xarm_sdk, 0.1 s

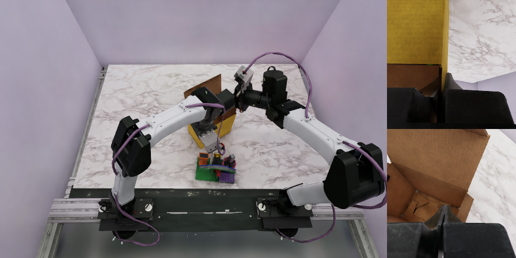R 371 -94 215, 54 76 -37, 81 -58 0, 0. L 307 42 155, 23 14 -96, -51 86 0, 2. Camera -107 49 848, 48 -1 -88, -1 -100 0
right.set_servo_cartesian([371.1, -93.6, 214.7, -179.7, -68.1, 54.1])
right.set_gripper_position(0)
left.set_servo_cartesian([306.6, 42.4, 154.8, -179.9, 15.8, -149.1])
left.set_gripper_position(24)

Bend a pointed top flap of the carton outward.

right.set_servo_cartesian([366.1, -102.6, 208.8, -180.4, -67.1, 54.9])
left.set_servo_cartesian([306.8, 44.4, 151.9, -180.0, 14.9, -148.2])
left.set_gripper_position(0)
